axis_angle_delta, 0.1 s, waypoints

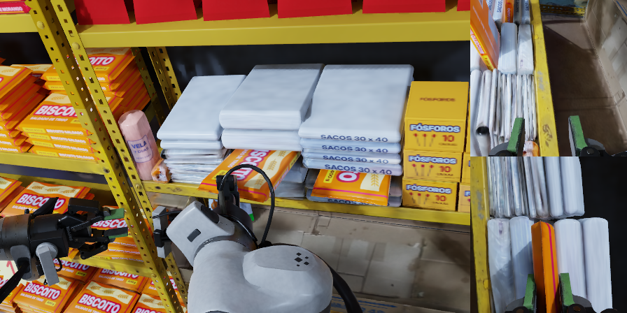R 369 103 435, 93 28 -23, 25 -5 97, 23. L 375 367 320, 41 -90 -16, -19 9 -98, 42. Camera -251 -203 1042, 72 33 -62, 25 -95 -20

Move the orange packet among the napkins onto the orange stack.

right position: -1.6 0.1 0.0; rotation: 0.37 0.93 0.02 1.7; gripper: 0.0
left position: -0.2 -3.2 3.0; rotation: -0.26 -0.08 -0.96 7.5; gripper: 4.1
